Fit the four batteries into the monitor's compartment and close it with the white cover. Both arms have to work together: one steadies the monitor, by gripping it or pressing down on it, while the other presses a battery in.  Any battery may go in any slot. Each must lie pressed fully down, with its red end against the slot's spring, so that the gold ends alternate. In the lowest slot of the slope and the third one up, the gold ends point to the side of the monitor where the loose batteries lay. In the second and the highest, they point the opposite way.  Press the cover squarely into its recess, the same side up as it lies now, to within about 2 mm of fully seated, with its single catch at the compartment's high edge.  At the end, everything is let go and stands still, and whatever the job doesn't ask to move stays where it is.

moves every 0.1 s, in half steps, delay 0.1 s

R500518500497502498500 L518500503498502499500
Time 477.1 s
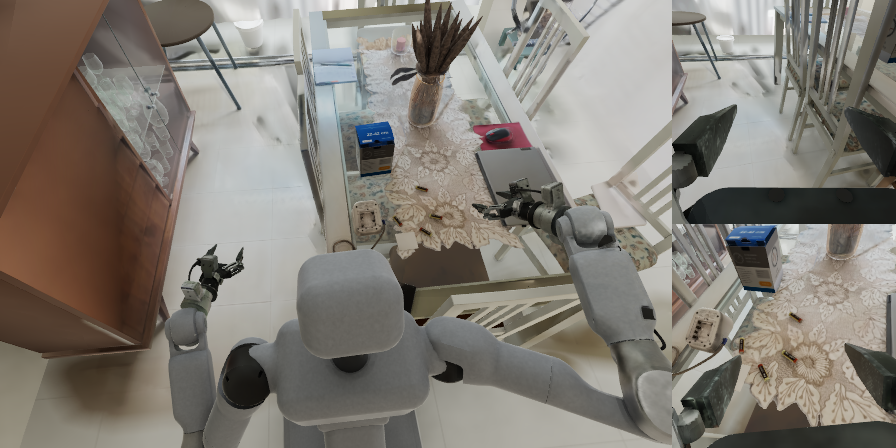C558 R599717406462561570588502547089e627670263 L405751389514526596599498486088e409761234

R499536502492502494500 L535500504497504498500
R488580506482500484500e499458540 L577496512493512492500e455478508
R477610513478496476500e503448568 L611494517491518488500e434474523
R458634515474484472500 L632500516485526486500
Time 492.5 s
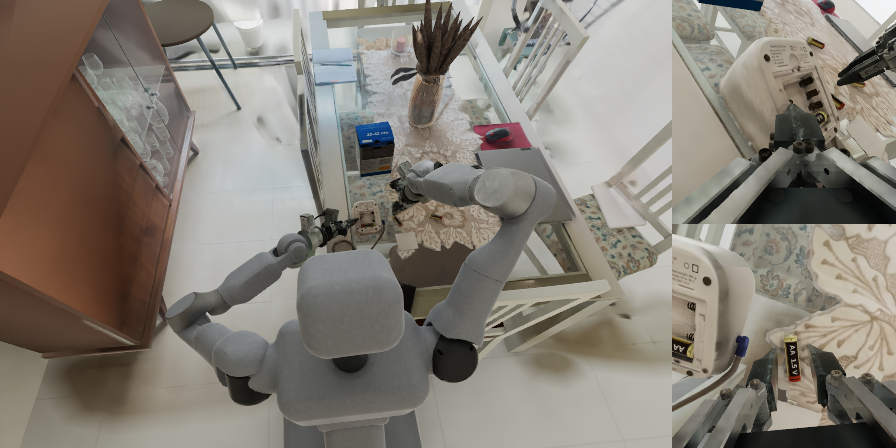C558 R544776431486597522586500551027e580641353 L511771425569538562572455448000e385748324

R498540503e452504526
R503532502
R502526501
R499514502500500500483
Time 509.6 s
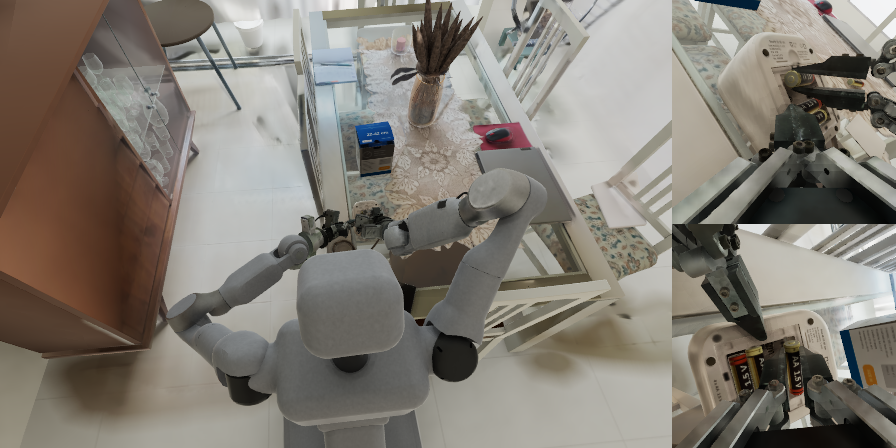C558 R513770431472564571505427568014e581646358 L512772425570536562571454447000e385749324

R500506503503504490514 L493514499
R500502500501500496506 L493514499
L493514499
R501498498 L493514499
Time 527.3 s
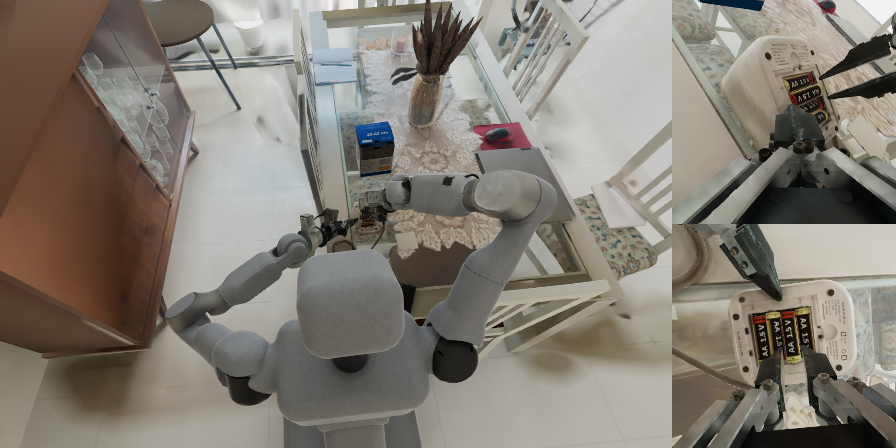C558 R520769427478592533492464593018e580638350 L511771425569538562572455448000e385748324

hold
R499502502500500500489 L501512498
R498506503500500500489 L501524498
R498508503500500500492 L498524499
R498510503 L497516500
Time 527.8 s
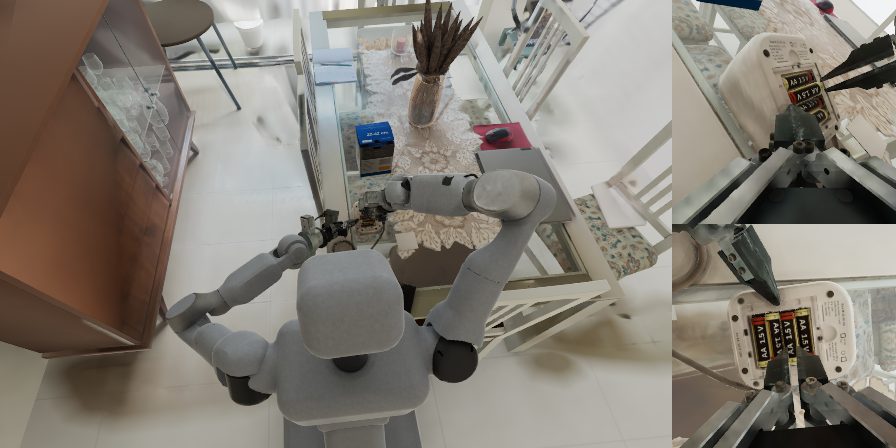C558 R520769427478591534492464593007e580638351 L512772425570537562571454447000e385749324

R498514506 L494516501
R499518507 L494516501
R499522507 L494514501
R498522506 L494514501
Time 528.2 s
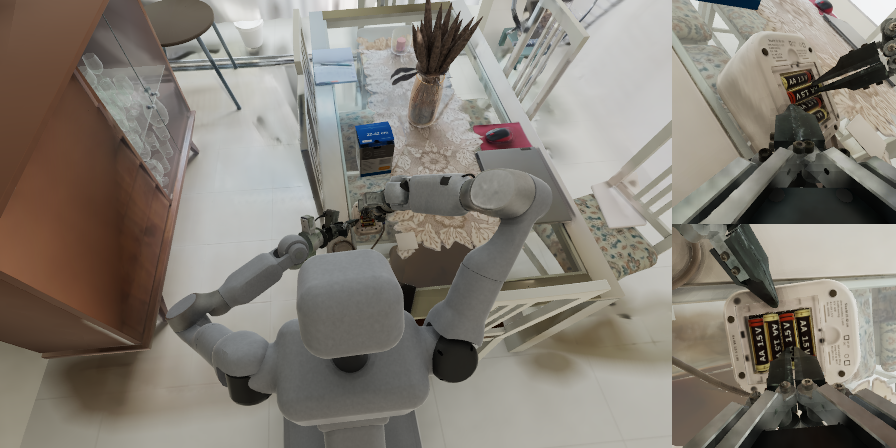C558 R519772428478591534493464593005e579639352 L512772424570537561571454447000e385749324

R499514504 L494514501
R502508501 L494514501
R503502500 L494500501
R501498498 L494488501
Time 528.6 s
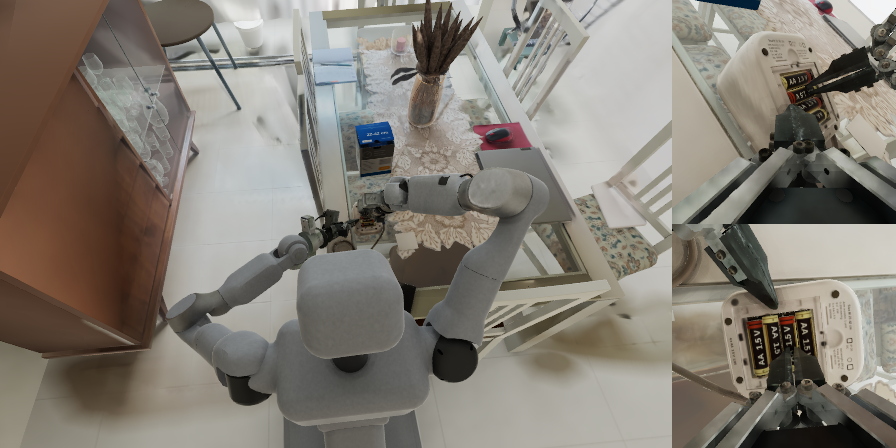C558 R519773429477591534493464593005e579640353 L512772424570537562571454447000e385749324

L494490501
L496490502
L499492502
L499492502
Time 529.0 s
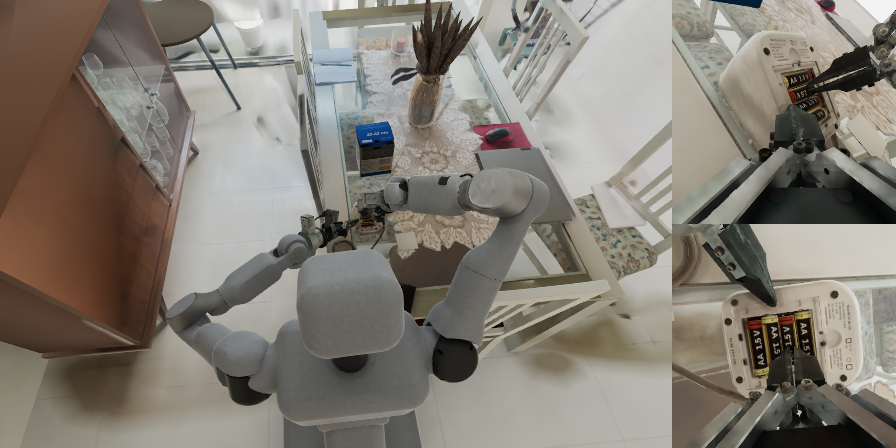C558 R519773429477591534493464593005e579640353 L511772424569538561572454448000e385749324

L500492503
L502494501
L503494500
L504496498
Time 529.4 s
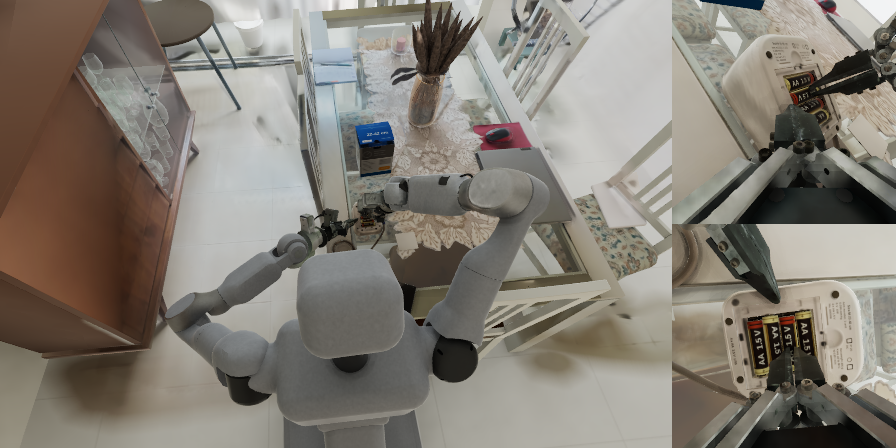C558 R519773429477591534492464593005e579640353 L511771425569538562572455448000e385748324

L503496500
L503496500
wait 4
R503484492 L500486497
R507470485 L498474496
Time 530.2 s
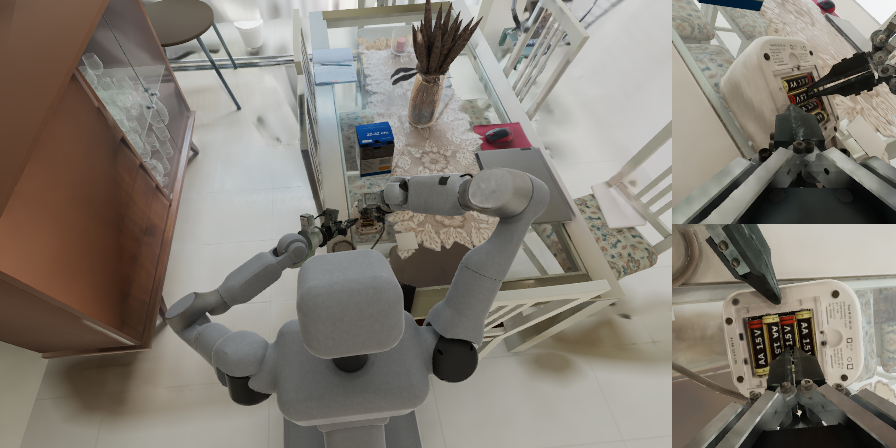C558 R519773428478592533492464593005e579639353 L511770425569538562572454448000e384748324

R522464479502480494500 L475462480
R536466470503460487500 L456458466
R550476468503446480520 L444460454502500501514
R556486467504438475520 L445466447502500501509
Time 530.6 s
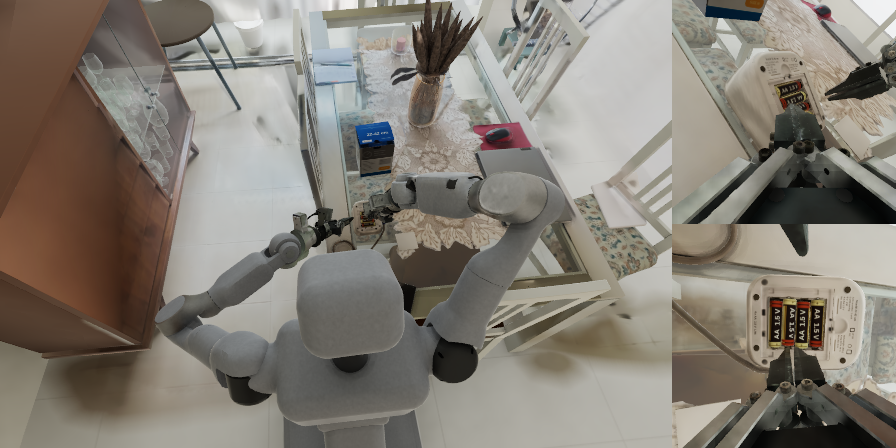C558 R524767423478593529470465589007e581635346 L505763420569538562572454448001e379744319

R556496470502436474535 L443470443500500500539
R550498471502434474525 L444468444500502500534
R551502474502434474535 L443468446500502500540
R549506472502436474524 L444468449500500500540
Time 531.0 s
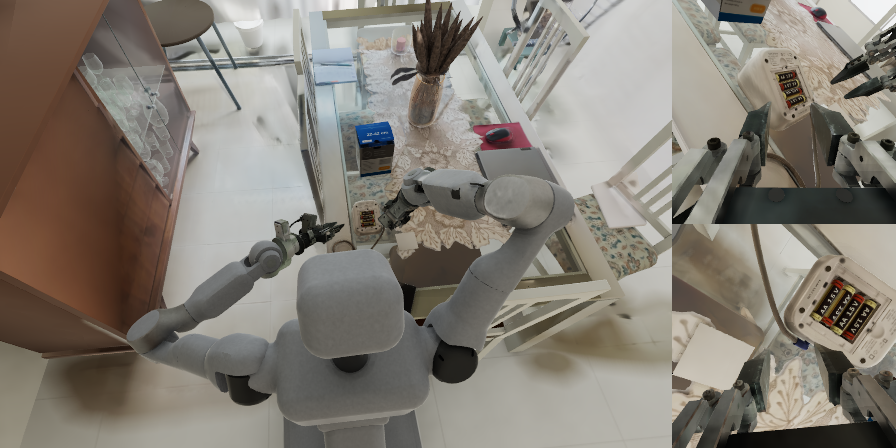C558 R535766417484596522425473561045e581631341 L493756409569538561572454447039e369735307

R546512473503436477535 L458478460502500501540
R545514472503434477525 L474486472502500501530
R547522468502438478519 L487496485500500500515
R546526467500442480508 L495500496500500500506
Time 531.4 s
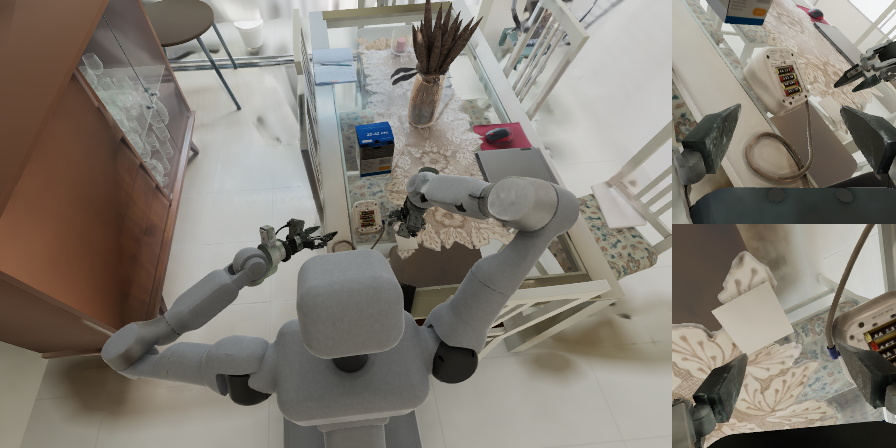C558 R545768412493598519402490516082e582630339 L485752402569538562572455447084e363727297

R533524470498460486500
R520520478499476492500e503502500
R509512489500488497500e496498502
R502504494
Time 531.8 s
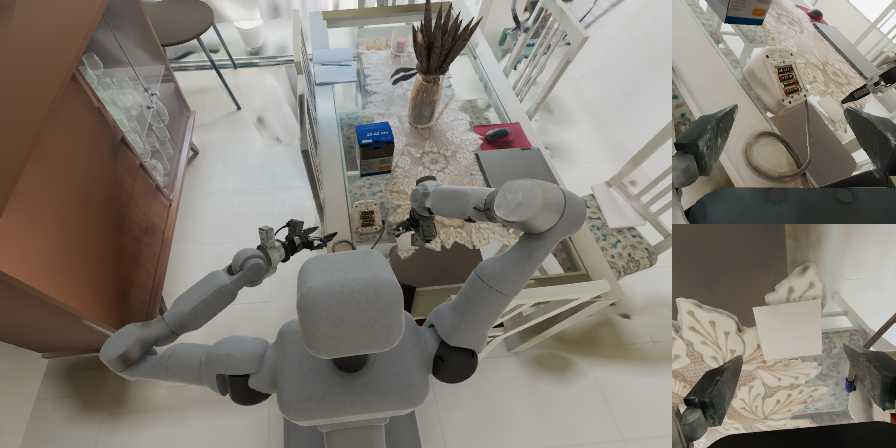C558 R552772407498598518401500489087e585631339 L485751402569538562572455447087e363727296

hold
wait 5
R498512503
R498524506
R498540509
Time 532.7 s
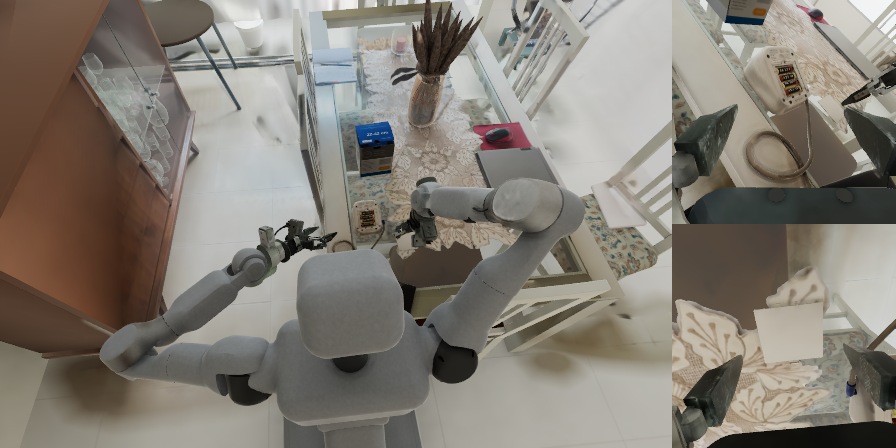C558 R552774407498598518401500488087e584632340 L485752402569538562572455447087e363727296

R497548510
R497544508
R496534505e484514528
R498524503e484510521
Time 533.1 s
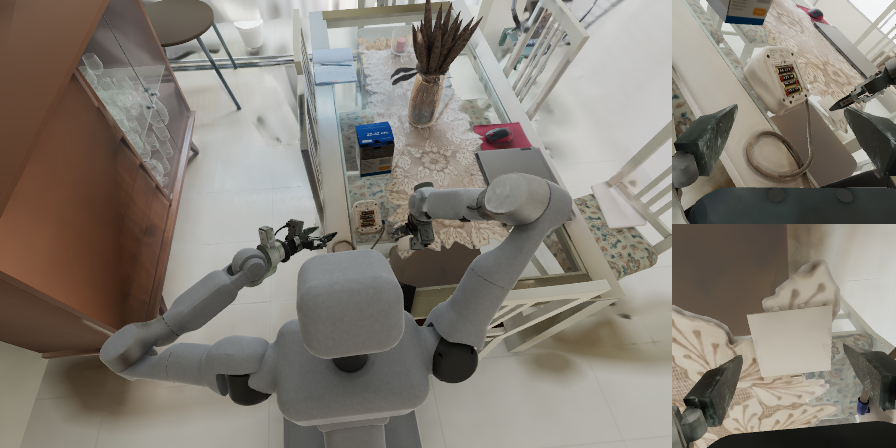C558 R551782409497598518401499488087e583636346 L485752402569538562572455447087e363727296

R502520501
R502514501498500499476
R502506501500500500476
R499502502500500500482
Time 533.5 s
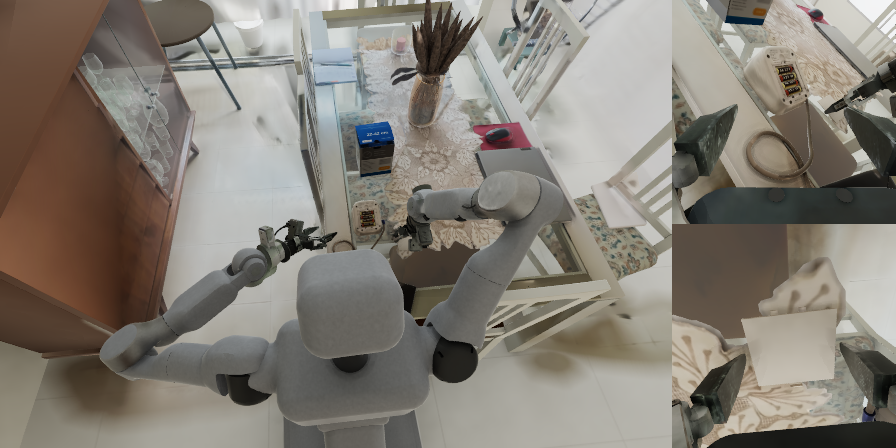C558 R551784410498598518401500488076e581637349 L485752402569538562572455447087e363727296

R497504498499500502493
R498504496499500502493
R498504496499500502493
R498504496
R498504496
R498504496
R498504496
R498504496
R498504496
R498504496
R498504496
R498504496
R498488496
R495474496
R483442509507500501490
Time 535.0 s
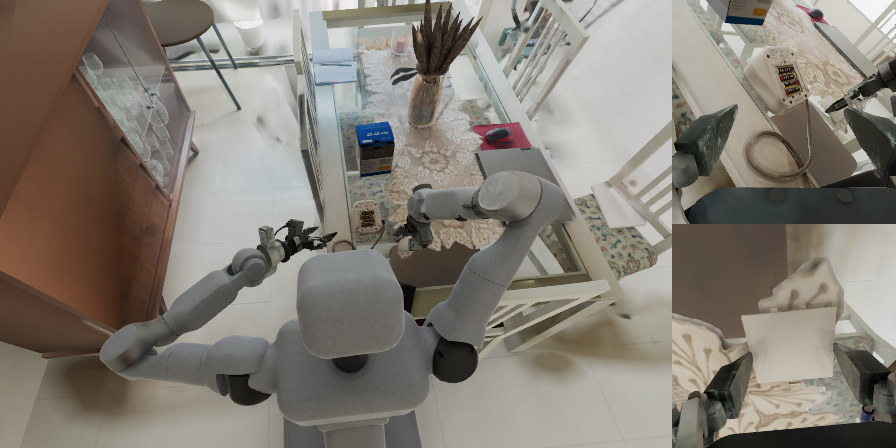C558 R551784409497599517401499488071e581636347 L485752402569538562572455447087e363727296

R471420521516502499490
R447430532523500500504
R429450539526500502500
R413472541529500502500
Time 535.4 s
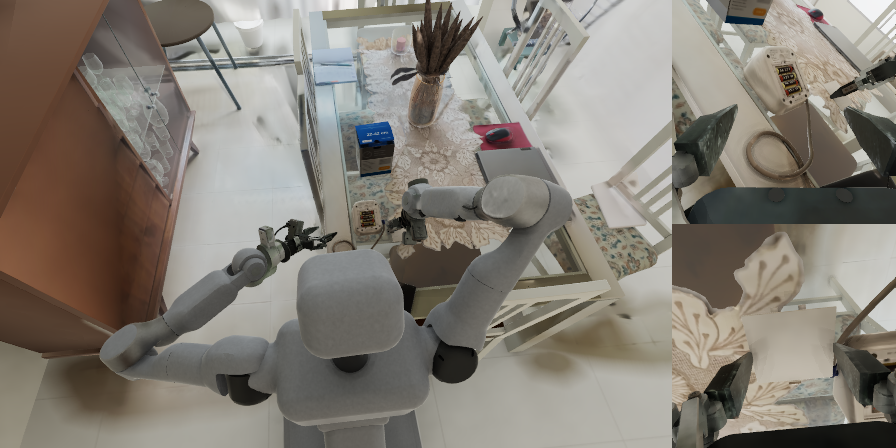C558 R543772414496596528401499490070e578630342 L485752402569538562572455447087e363727296

R404482549533500503500
R403492546527498501490
R412496545523500500490
R434494540514500501504
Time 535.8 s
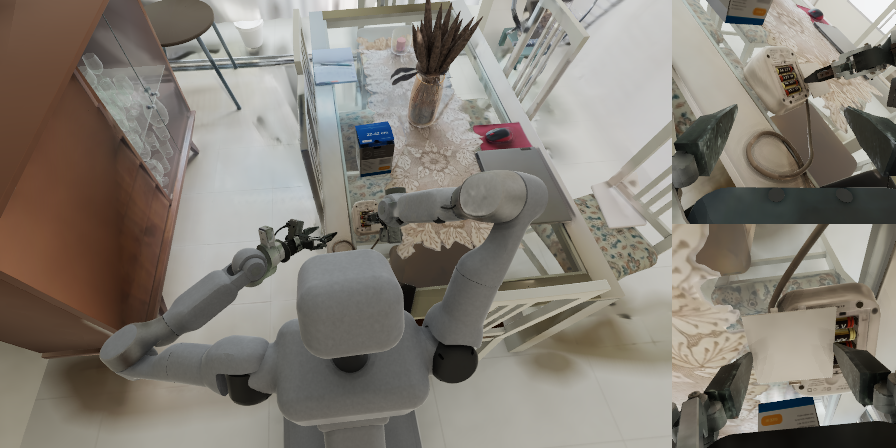C558 R525768424495588548400499491070e570630346 L485752402569538562572455447087e363727296

R456496524e499522527
R482496517e515516517
R489498507502500501490
R499496504
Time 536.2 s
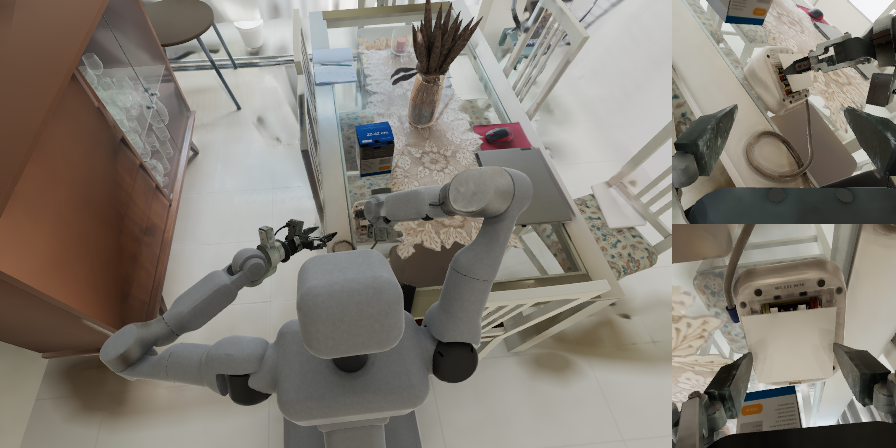C558 R517768428494586551400499491070e567633350 L485752402569538562572455447087e363727296

R502496504503500500504
R502496504
R502496501500500500490
R502496504
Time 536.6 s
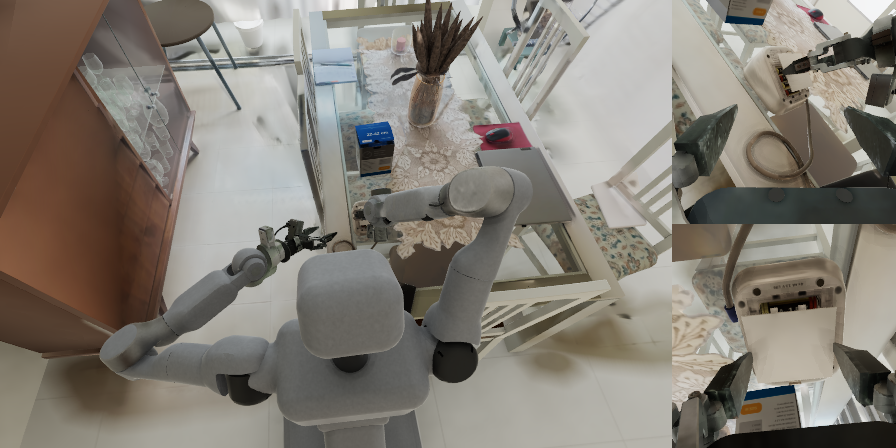C558 R517768428494586551400499490070e567633351 L485752402569538562572455447087e363727296

R502496504501500498504
R500498503
hold
R500498500500500500490
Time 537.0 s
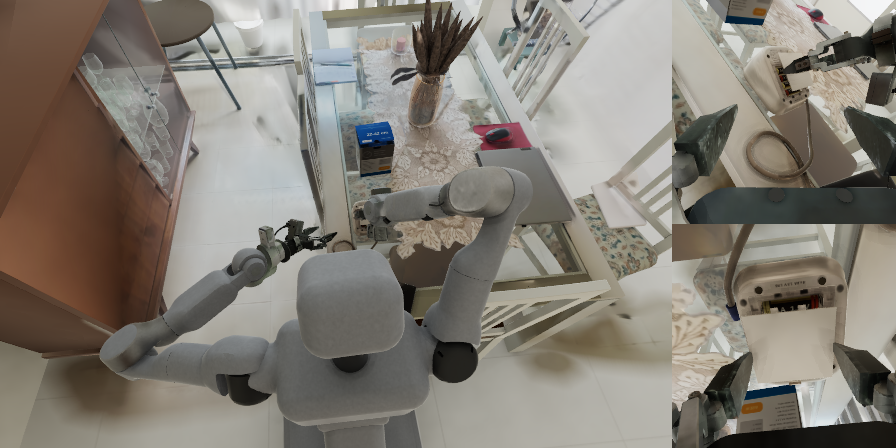C558 R517767428495585552400499491070e567633351 L485752402569538562572455447087e363727296

hold
R500500500500500500504
R495510494
R493520487501498498490
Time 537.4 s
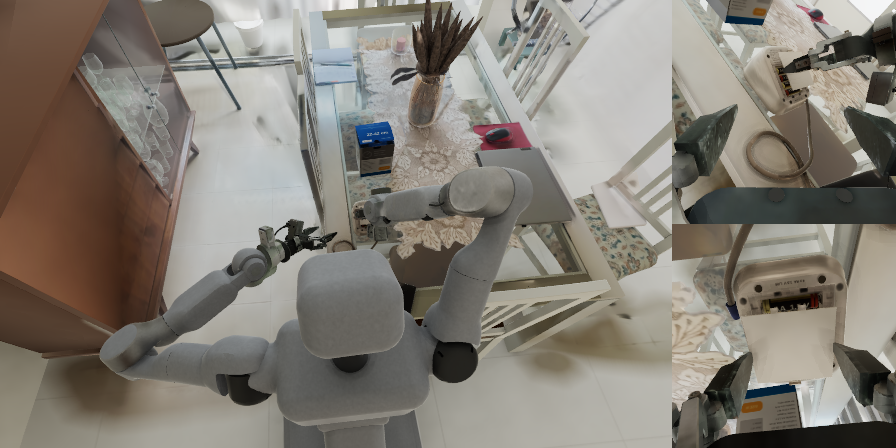C558 R517767428494585552400499491070e567633351 L485752402569538562572455447087e363727296

R494524488
R498524493498498499504e520524520
R500514500500498500514e523520516
R497506500499500502509
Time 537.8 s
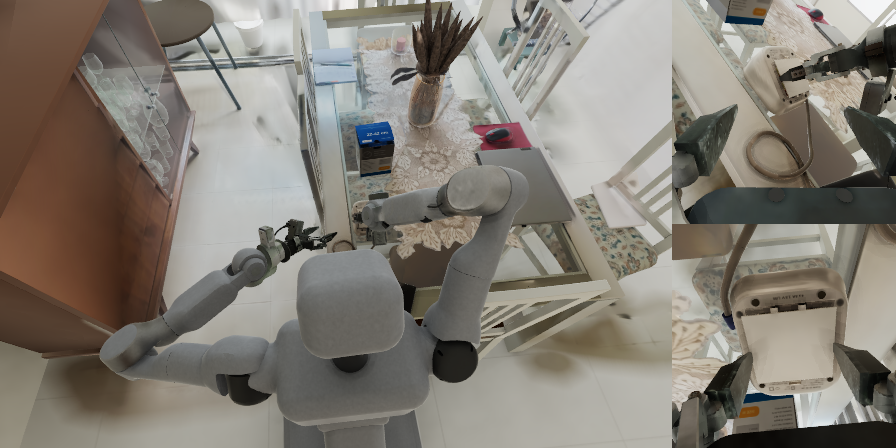C558 R516770427495585553401501489071e567635353 L485752402569538562572455447087e363727296

R499502502499502502506
hold
hold
hold
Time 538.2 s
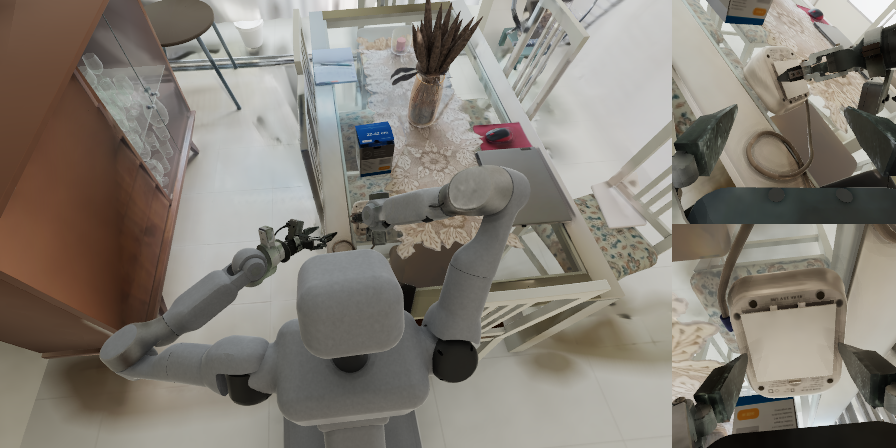C558 R516771427494585552401500489079e568636353 L485752402569538562572455447087e363727296

R501492496
R502480491
R501482493500500500474
R500492497500500500474e518504499
R500498497500500500481e520510503
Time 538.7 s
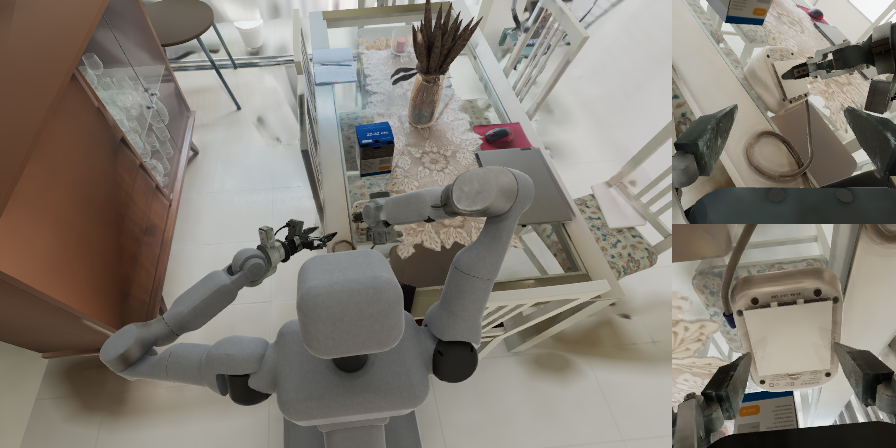C558 R516768426495585552401500490066e569635352 L485752402569538562572455447087e363727296

R497502498500500500494
R498510499
R499516502
R502520501
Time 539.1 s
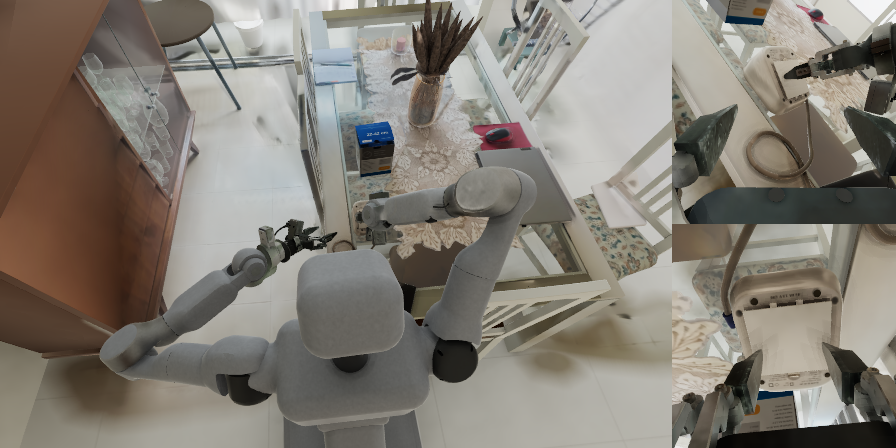C558 R516769426495585552401500490054e571637353 L485752402569538562572455447087e363727296

R502520501e509518515
R503516500e511514511
R501508498
R501502498
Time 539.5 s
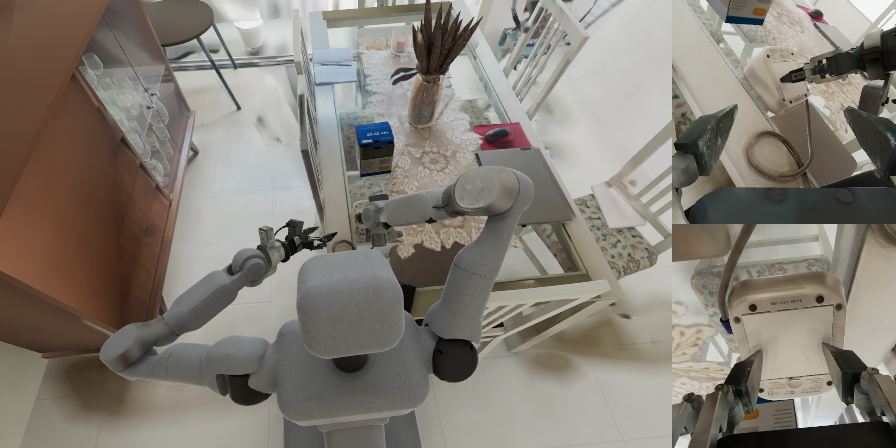C558 R516771427495585553401500490054e572639355 L485752402569538562572455447087e363727296

R501498498
hold
hold
hold
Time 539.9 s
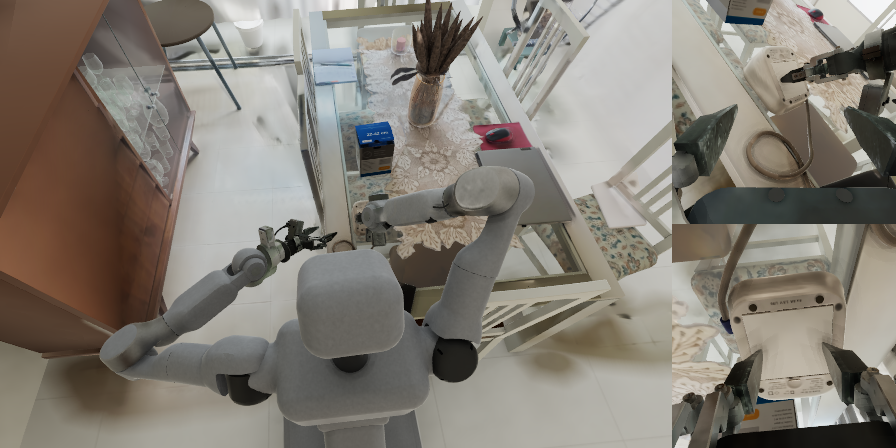C558 R516771427495585552401500490054e572638354 L485752402569538562572455447087e363727296

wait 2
R502486494
R501474488
R501448483502498501524
R500432477502498501524
R499438482502500501528
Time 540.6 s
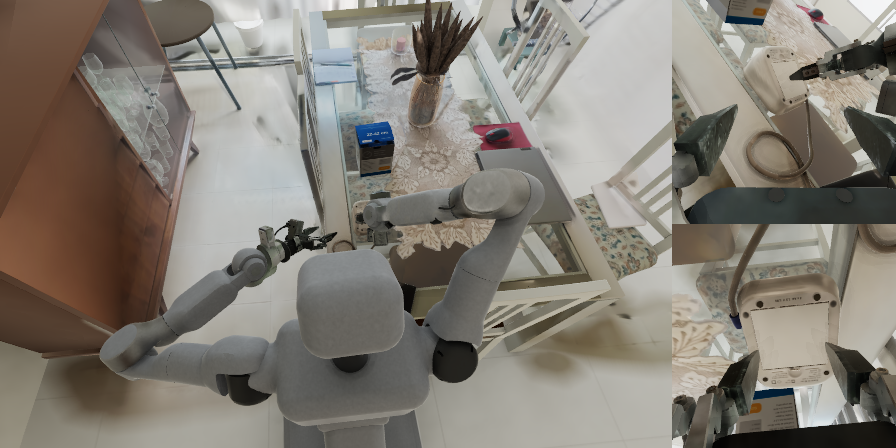C558 R517765423495586552401500490066e575635350 L485752402569538562572455447087e363727296

R497452488502500501516
R499476494502500501508
R499490502
hold
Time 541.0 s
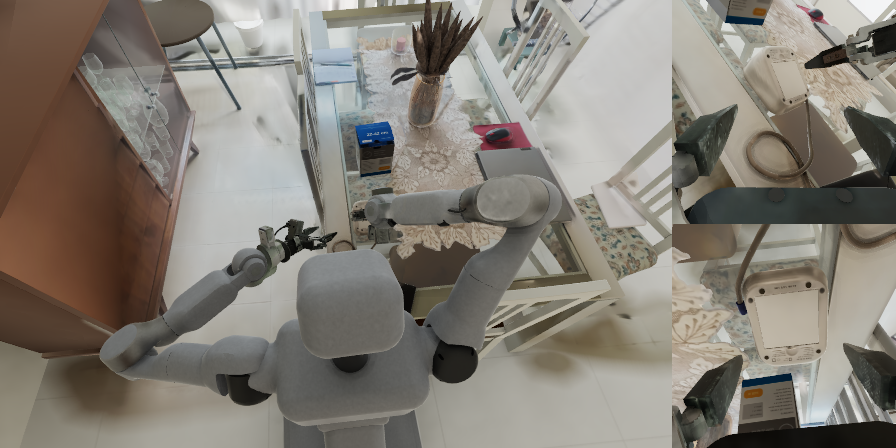C558 R517757421494585552401500490087e578631344 L485752402569538562572455447087e363727296

hold
hold
hold
hold
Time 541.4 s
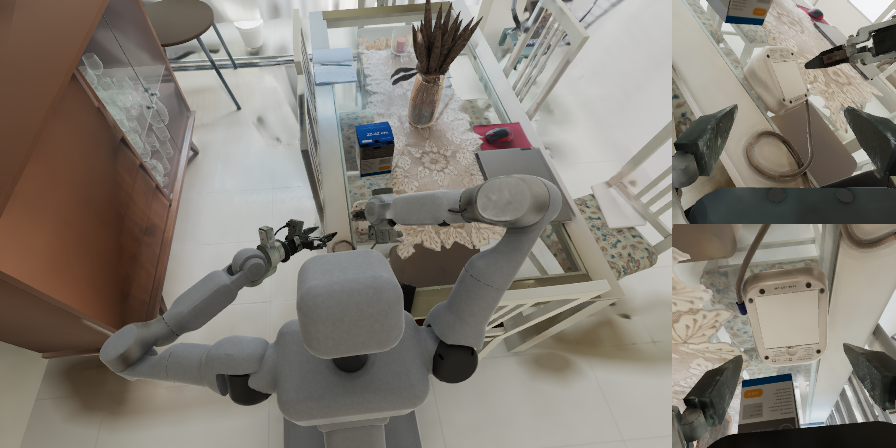C558 R517757421494585552401500490087e578631344 L485752402569538562572455447087e363727296

hold
hold
hold
hold
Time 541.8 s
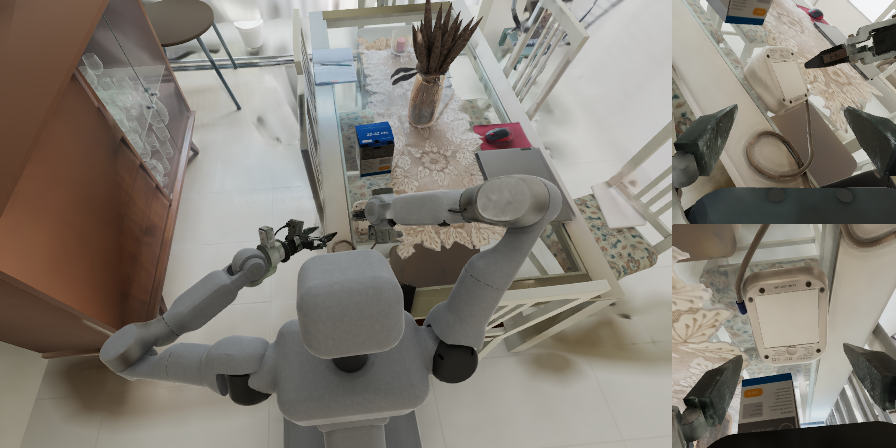C558 R517757421494585552401500490087e578631344 L485752402569538562572455447087e363727296

hold
hold
hold
hold
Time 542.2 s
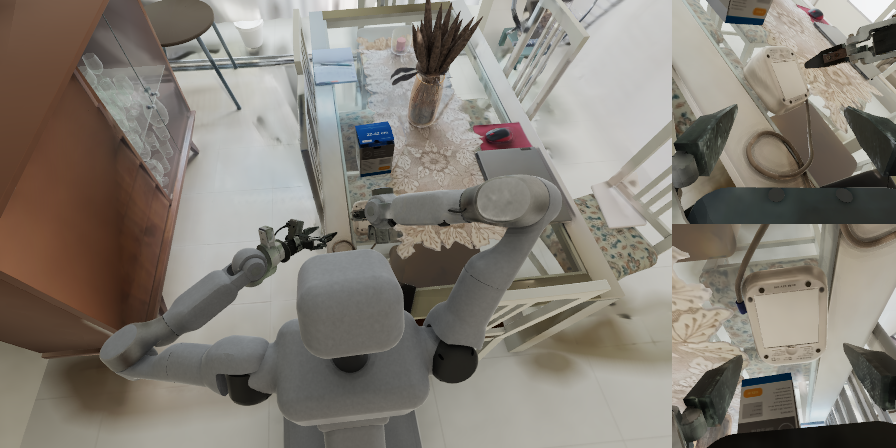C558 R517757421494585552401500490087e578631344 L485752402569538562572455447087e363727296

done
